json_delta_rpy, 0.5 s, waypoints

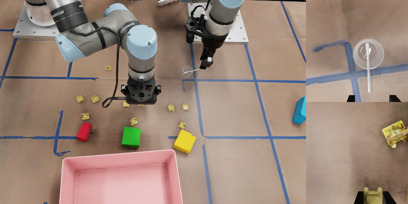R 424 28 28, 0 0 -100, 0 -100 0, 21. L 294 256 85, 0 -2 -100, -99 16 -1, 36. Camera 866 16 804, -49 6 -87, 2 100 6

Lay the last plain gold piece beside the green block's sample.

{"right": {"position": {"x": 0.2, "y": 1.9, "z": -1.9}, "rotation": {"roll": 0.0, "pitch": 0.0, "yaw": 0.3}, "grip": 0.12}, "left": {"position": {"x": 0.0, "y": -1.9, "z": -5.6}, "rotation": {"roll": 0.4, "pitch": 0.1, "yaw": 0.0}, "grip": 0.30}}
